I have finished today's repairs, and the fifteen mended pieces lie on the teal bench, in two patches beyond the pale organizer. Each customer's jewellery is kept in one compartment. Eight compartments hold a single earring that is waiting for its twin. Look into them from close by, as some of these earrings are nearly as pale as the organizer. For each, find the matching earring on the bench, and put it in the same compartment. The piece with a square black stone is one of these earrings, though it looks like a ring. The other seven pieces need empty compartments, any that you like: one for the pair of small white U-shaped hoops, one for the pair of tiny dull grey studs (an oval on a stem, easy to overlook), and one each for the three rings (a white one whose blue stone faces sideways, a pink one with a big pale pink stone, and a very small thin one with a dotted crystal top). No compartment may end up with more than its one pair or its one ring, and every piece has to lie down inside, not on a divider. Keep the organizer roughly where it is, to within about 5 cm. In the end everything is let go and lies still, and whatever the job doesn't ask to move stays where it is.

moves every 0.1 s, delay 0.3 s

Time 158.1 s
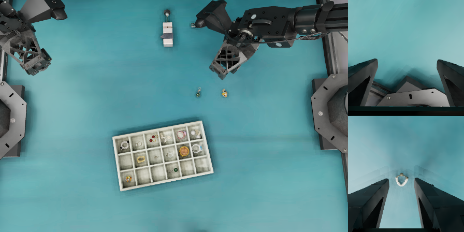C578 R539696327502600497570501571025 L415672321499600499561500421063

R500503500
R500502500
hold
hold
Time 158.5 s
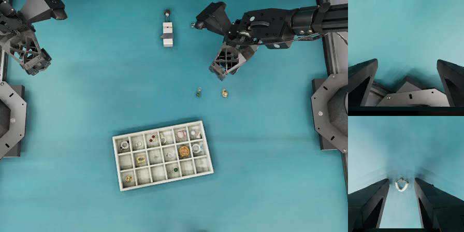C578 R539697327501600497570501571025 L415672321499600499561500421063

R500501500500500500482
R500501500500500500482
R501501500500500499491
R501501501500500499495
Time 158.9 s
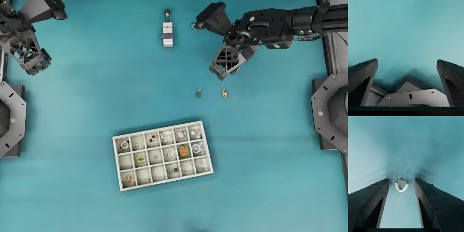C578 R539697326501600497570501571021 L415672321499600499561500421063

R501501501500500500495
R501501501500500500495
R502501501
R501501501
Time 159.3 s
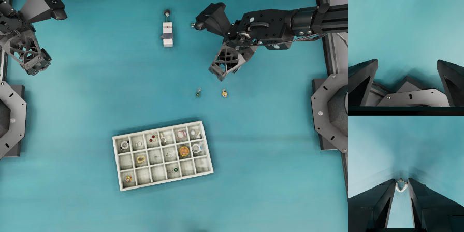C578 R539697326501600497570501571012 L415672321499600499561500421063

hold
hold
hold
R502501501
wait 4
R499492502
R496484503
R495475503
R493466504
R491469500501493502490
R488474496501486502490
R480479484501483503490
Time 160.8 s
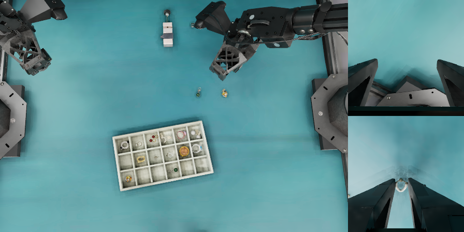C578 R540694326504600496570500571012 L415672321499600499561500421063

R474481474501483503490
R475484474501486503490
R475488473500487503490
R473491472500488503490
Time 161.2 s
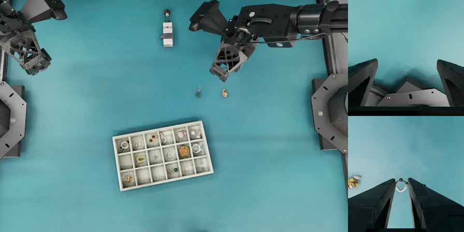C578 R536688321505600496558500582012 L415672321499600499561500421063

R471493468500487502490
R478495476500490502490
R478495476500490502490
R476495473500490501490
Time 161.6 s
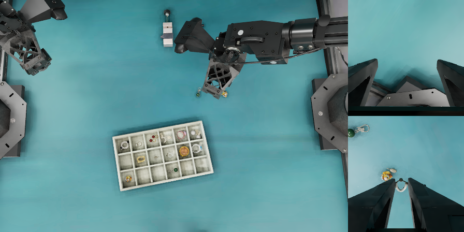C578 R529686313504600497547501588012 L415672321499600499561500421063

R472495467500487501490
R479495474500490502490
R478495475500490502490
R475495474500490502490
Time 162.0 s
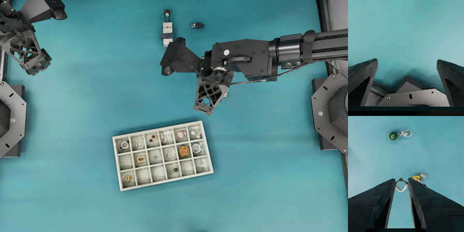C578 R522686302505600498534501594012 L415672321499600499561500421063

R471495467500488502490
R478494474499490502490
R479494474499490502490
R475494472499489502490
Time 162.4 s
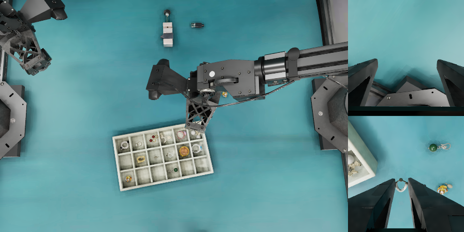C578 R516686295505600498524501597012 L415672321499600499561500421063

R472494466500488502490
R479494473500490502490
R478493473499490502490
R475493473499490502490
